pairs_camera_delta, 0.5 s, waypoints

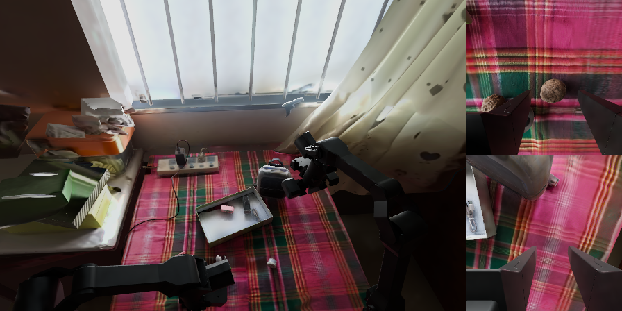R 251 132 866, -4 62 79, 94 -24 23, 35. L -100 423 695, 1 71 71, 6 71 -71, 51. Camera 830, 0 -71 -71

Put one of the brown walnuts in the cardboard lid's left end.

R: position x=+0 y=+0 z=+1 rotation rx=-0.1 ry=+0.1 rz=+0.3 grip=-1 | L: position x=-1 y=+16 z=+16 rotation rx=+0.0 ry=+0.0 rz=+0.7 grip=+1
